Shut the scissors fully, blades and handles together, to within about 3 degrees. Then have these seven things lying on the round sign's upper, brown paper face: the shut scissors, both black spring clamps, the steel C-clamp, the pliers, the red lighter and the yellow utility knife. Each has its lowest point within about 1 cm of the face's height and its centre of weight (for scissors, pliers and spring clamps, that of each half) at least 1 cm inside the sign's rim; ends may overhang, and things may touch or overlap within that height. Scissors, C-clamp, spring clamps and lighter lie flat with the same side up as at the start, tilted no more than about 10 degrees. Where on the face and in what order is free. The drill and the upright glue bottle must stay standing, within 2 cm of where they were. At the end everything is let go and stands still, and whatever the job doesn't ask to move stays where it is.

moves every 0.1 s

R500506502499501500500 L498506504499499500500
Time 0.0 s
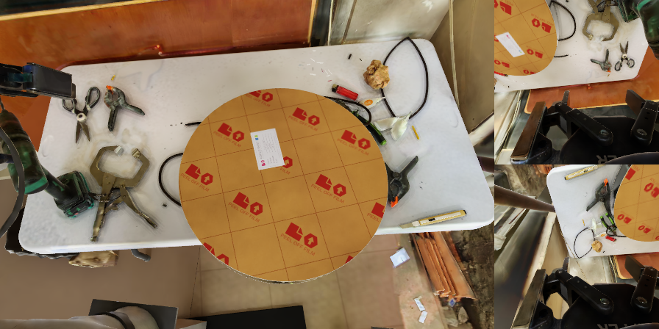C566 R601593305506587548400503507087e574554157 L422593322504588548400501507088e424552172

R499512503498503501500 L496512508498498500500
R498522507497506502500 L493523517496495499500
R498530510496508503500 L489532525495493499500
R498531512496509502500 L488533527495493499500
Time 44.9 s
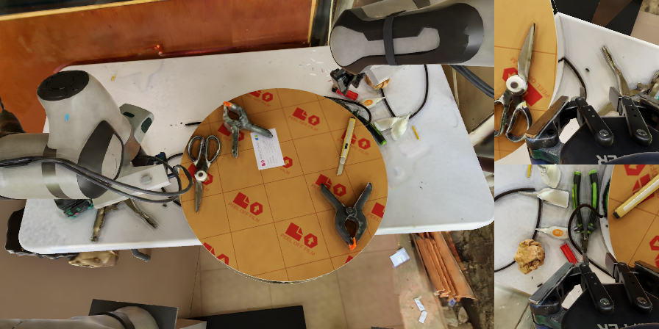C566 R557666376502600502417503445033e581546272 L433673312501600494407499463040e429526234

R503531541497473502500 L462514490505483502493
R502531537497475502500 L466512491504485503500
R501527531497479502500 L473509494503488503500
R501524526497482503500 L479507497503490503500
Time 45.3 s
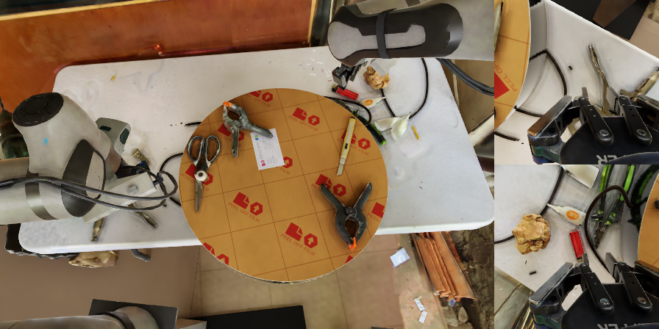C566 R558673385502600502431503427033e582554280 L425677309501600497413499450036e428526234

R501521522497485503500 L483505499502492502500
R501518518498487503500 L486505499502493502500
R501517515498489503500 L487505500502494502500
R501516513498490502500 L488505500502495502500
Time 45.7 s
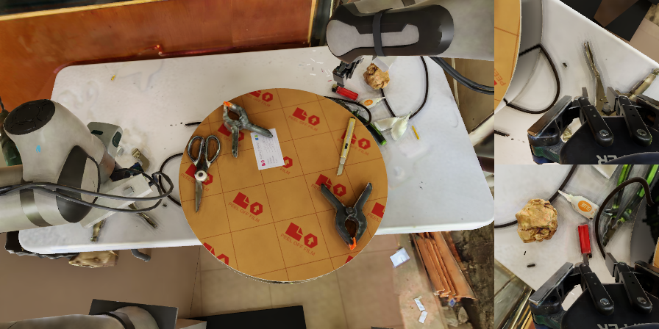C566 R558676390502600502440502420033e582559284 L422678308501600498416500445036e428526234

R501514510498492502500 L490504501501496502500
R500514510497493503500 L489505501501496502500
R500514510497493503500 L488505501501496502500
R501514510498492503500 L487506500501495502500
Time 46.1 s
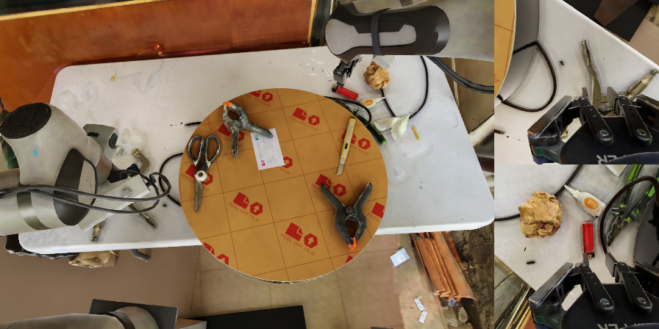C566 R558677392502600501444502417033e583561285 L420678308500600499418500443036e428526234

R501513509498494503500 L489506500501496501500
R501512506498495503500 L492505501501497501500
R500510505498497503500 L494504502
R500509503498497502500 L495504503
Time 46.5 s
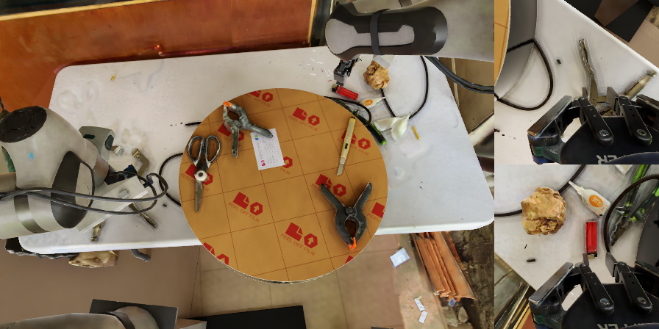C566 R558678393502600502446502416033e583562286 L419679307501600500419500442036e427526234

R500509503498497502500 L495504503
R500509503498497502500 L495504503
R501509503498498503500 L496504502
R501507503 L497504501
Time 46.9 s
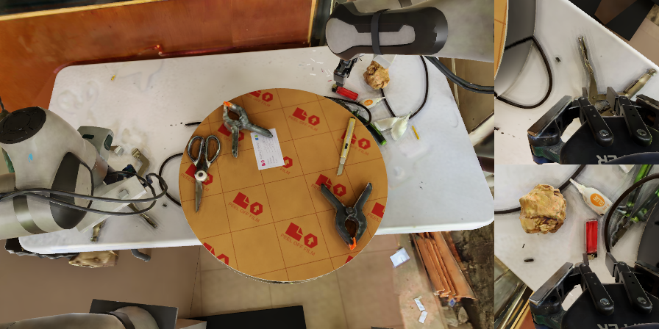C566 R558680393500600500448500415033e584564287 L418679307500600500419500441036e427526234

R501504502 L498503501
L499502501
R498498499
R498497498 L500499502
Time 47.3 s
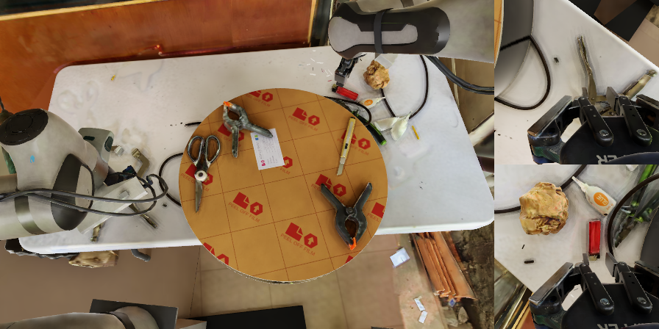C566 R558681394499600500448499414033e585566288 L418680307500600500420500441036e427526236

R499498498 L500499502
R500498498 L500499502
R501498498
R501498498
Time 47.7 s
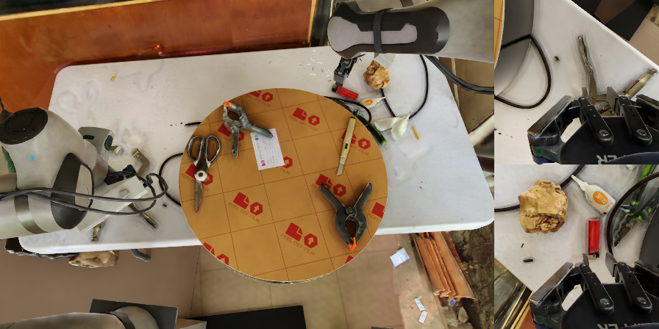C566 R558681394498600500448499414033e585566288 L417680308500600500420500441036e427526236

R501498498
R501498498
R501498498
R501504498 L501504500
R501509498 L502507500499499500500
R501515498500499499500 L502513500
R501519498 L502518501
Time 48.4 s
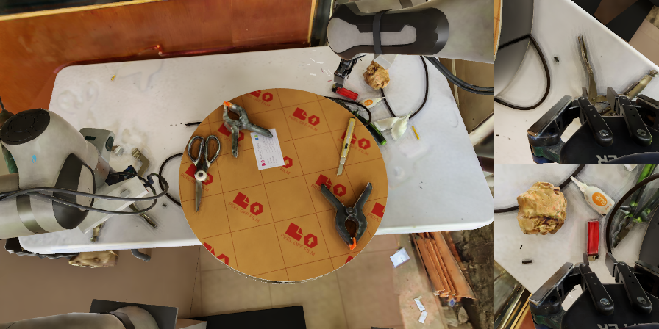C566 R558682393499600499449499414033e585566288 L418681307500600500420499440036e426526239

R500521500 L502520501
R499522502 L502521501
R498521504 L502518502
R498519505 L502515502
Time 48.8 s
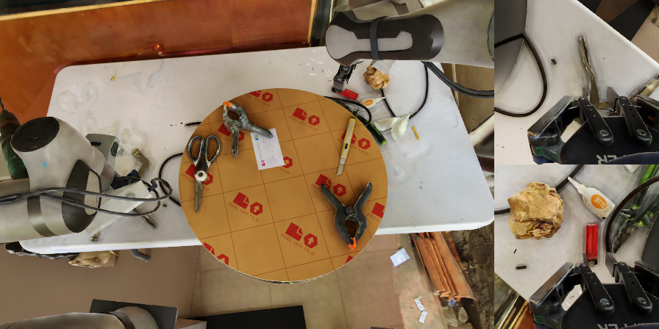C566 R558685392500600498449498414033e585567289 L418687307500600499420499440036e425527247

R498517506 L502512502
R499515506502499500500 L502509502
R499513506 L502506502
R498512507 L502505501
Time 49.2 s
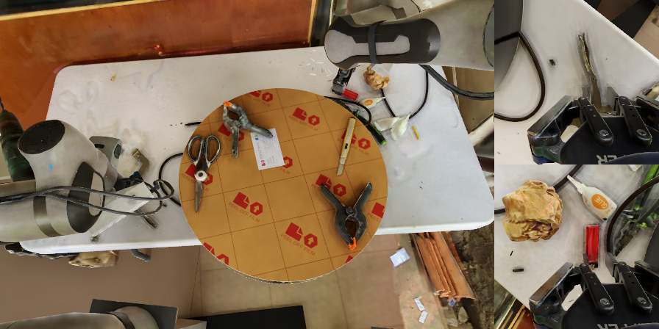C566 R558687392500600497450498414033e584568290 L418690307500600499420499440036e425528251

R498511507 L502503501
R498510507 L502501501
R499510507 L502500501
R499509508 L502500501
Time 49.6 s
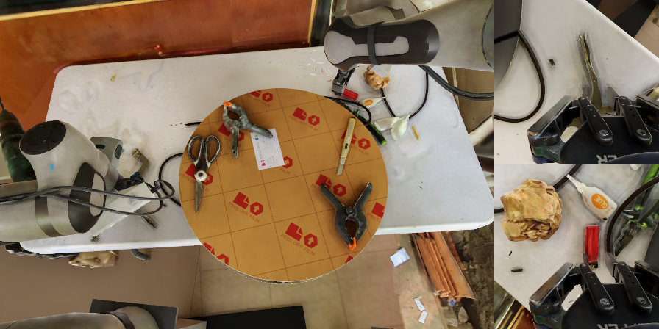C566 R558688392501600497450498413033e584568290 L418690307500600499420499440036e425528253

R499509507
R499508506
R499506505501500501466 L501500499501500500464
R499503504501500501466 L501500499500500500464
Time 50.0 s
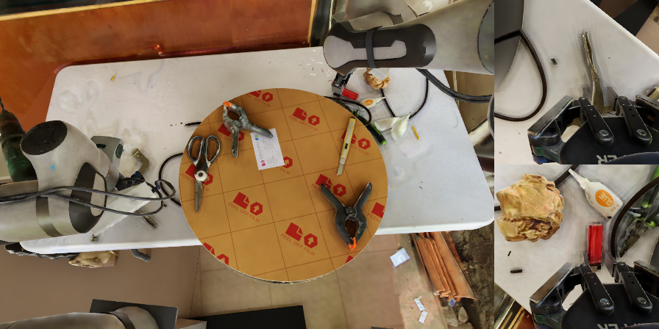C566 R558690393500600499450499413027e584569290 L418690308499600500420499440028e425528253

R499500503501500500467 L500500498500500500465
R500499502500500500479 L500500498500500500481
R500499501500500500479 L500500498500500500483
R500499500500500500479 L500500498500500500483
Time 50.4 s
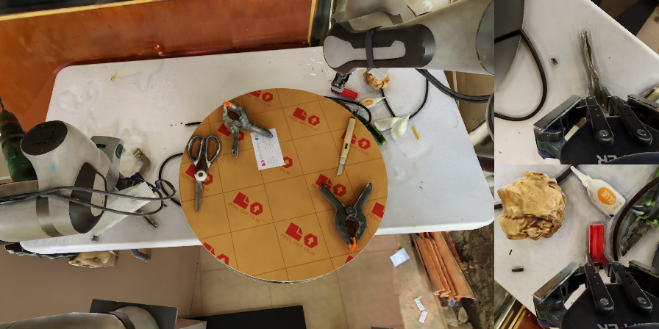C566 R558690393500600500450500413021e584570291 L418690308499600500420499440018e425528253

L500500498500500500483
L500500498
L500500498
L500500498
L500500498
R500493498 L501500501500502500490
R499487498 L503500504500504500490
R497473494 L506499511500507500490
R494459489 L509499517500511500490
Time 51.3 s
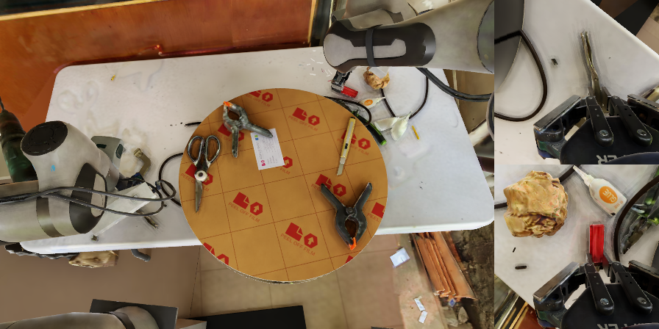C566 R558689394500600501450500413021e584569290 L418690308499600500420500440018e425528253

R494462487 L509499518500511500490
R492457479 L509499523500511500490
R491457473 L509499525499512500490
R490457470497501501490 L509499527499512500490
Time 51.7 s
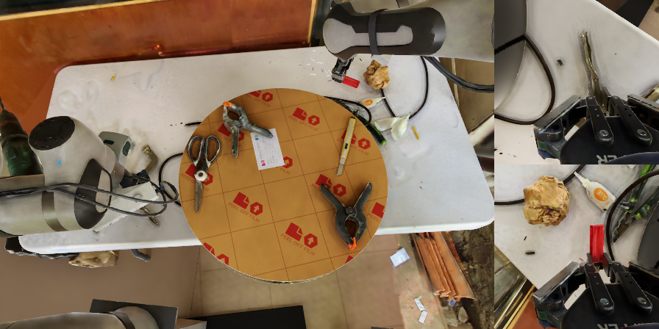C566 R556677394501600502451502413021e583563287 L421690311499600501414500449018e425529255

R492467472497502502490 L507499523499510500490
R494470473497502502490 L507499523499509500490
R495475475497502502490 L507499521499509500490
R495477476497502502490 L508499521499508500490
